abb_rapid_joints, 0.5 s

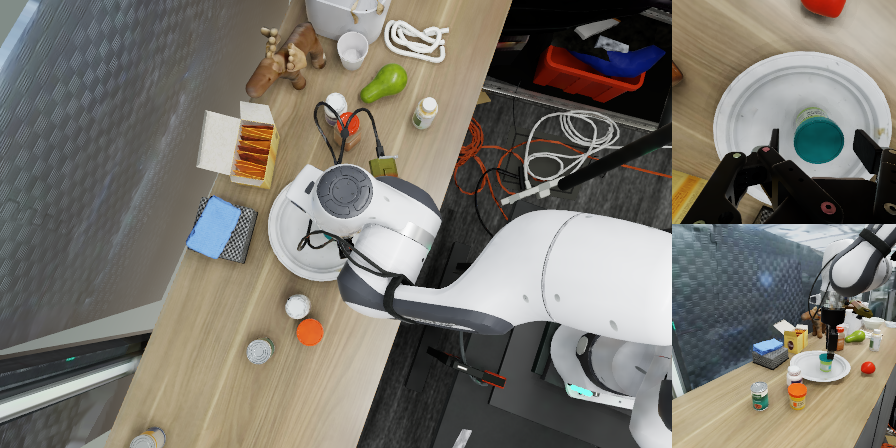R joints -7 13 3 -128 -2 143 -36, 552 -40 70, 2 -1 -100, -54 84 -2, 73. Camera 502 80 1040, 6 -12 -99, -93 -38 -1
MoveAbsJ [-7.3,13.3,3.3,-127.7,-2.1,143.4,-35.9], vmax, fine, tool0;
g_MoveTo 72.7;

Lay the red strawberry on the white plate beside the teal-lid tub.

MoveAbsJ [-11.8,-0.5,1.7,-140.6,0.1,141.0,-55.7], vmax, fine, tool0;
g_MoveTo 72.1;
